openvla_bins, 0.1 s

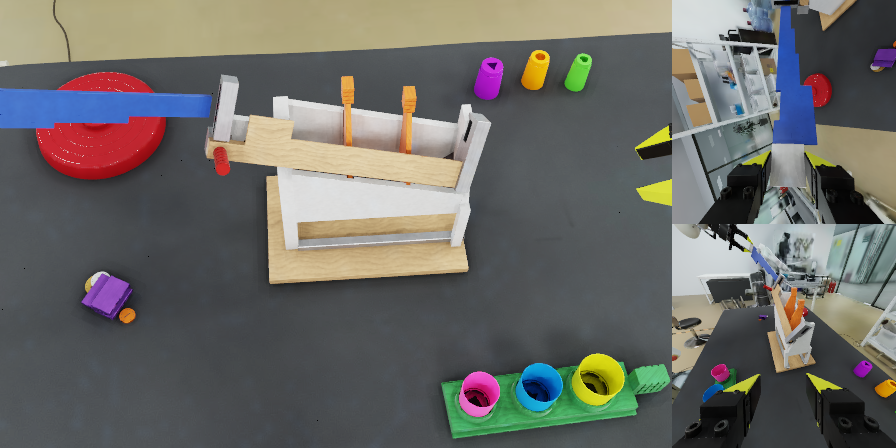R 314 -51 752, -78 19 59, 18 -84 51, 46. L -390 -87 591, -18 -48 86, -21 87 44, 36. Camera 842, 0 -52 -85

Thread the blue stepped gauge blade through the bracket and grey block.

128 128 128 128 128 128 137 128 128 128 128 128 128 70
